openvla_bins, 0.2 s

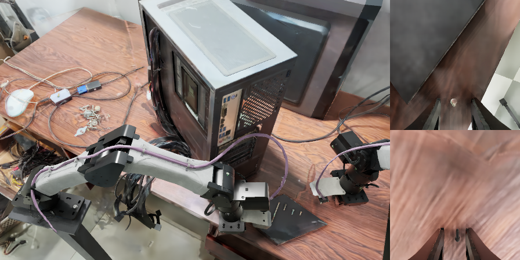R 425 208 868, 0 63 78, -10 -78 62, 18. L 117 266 822, 25 61 75, -11 79 -61, 26. Camera 827, 0 -61 -79

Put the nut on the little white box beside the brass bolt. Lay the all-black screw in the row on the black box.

128 128 128 128 128 128 37 129 128 128 128 129 127 59
